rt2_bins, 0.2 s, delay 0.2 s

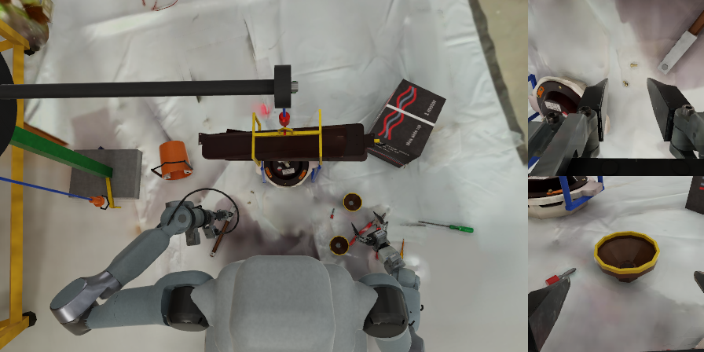R 244 -316 72, 83 41 -38, 45 -89 1, 101. L 242 223 196, 13 -42 -90, -8 90 -43, 32. Camera 127 -7 1591, 19 7 -98, 1 -100 -6

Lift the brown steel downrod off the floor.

0 128 128 128 128 128 128 1 127 133 110 147 129 108 160
